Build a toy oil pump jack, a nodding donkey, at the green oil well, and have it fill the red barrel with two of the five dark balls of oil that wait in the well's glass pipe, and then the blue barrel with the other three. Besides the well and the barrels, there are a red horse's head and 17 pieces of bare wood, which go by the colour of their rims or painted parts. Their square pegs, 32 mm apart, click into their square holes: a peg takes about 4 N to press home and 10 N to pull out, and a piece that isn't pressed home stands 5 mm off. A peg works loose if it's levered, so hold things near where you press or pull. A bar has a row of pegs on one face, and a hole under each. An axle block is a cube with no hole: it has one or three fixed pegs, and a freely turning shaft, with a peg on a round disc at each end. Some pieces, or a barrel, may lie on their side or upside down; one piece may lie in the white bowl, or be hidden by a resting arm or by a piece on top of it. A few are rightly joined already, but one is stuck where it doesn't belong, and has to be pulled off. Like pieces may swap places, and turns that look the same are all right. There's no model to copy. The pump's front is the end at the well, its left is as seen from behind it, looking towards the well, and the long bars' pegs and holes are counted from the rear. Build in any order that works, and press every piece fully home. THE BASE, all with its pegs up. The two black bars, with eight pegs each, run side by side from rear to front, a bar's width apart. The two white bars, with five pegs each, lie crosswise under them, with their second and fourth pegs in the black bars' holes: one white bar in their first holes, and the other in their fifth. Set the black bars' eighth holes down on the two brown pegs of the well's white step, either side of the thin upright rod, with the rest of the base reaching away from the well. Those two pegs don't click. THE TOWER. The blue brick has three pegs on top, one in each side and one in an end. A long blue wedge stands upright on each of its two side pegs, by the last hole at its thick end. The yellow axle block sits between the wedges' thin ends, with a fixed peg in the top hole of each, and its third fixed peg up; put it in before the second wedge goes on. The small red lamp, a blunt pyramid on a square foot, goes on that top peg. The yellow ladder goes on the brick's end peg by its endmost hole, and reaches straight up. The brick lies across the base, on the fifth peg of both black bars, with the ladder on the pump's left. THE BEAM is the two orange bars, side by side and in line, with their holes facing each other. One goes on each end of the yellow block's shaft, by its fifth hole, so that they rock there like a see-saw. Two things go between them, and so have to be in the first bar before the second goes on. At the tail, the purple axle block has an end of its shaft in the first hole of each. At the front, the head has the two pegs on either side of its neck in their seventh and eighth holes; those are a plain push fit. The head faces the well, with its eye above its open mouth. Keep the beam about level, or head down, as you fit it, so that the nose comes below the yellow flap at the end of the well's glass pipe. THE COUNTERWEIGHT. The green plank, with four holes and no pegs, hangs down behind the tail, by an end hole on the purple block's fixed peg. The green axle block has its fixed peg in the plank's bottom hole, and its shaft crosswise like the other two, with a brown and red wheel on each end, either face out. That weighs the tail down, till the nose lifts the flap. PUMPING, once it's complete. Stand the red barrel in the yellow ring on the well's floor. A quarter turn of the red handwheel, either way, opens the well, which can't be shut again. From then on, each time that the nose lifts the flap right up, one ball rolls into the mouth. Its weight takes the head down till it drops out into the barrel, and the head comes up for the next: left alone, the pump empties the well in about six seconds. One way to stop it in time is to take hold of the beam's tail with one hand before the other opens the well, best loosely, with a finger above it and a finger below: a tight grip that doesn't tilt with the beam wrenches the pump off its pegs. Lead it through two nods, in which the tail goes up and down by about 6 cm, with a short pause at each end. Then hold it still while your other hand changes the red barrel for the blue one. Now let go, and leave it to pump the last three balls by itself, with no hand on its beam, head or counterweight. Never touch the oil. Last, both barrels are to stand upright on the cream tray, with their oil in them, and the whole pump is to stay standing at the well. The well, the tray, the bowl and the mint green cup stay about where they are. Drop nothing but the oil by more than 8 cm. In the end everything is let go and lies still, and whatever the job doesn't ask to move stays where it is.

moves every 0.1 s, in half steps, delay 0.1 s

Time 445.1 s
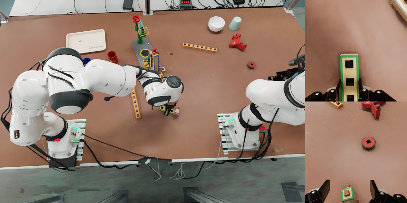C567 R682727387465584542585510551077e636585317 L522754341500600501534500594031e430616316

R521538445499478488500 L496498500
R519534451499478490500 L496496500
R519534451497478490500 L496498500
R519532453496480492500 L496498498
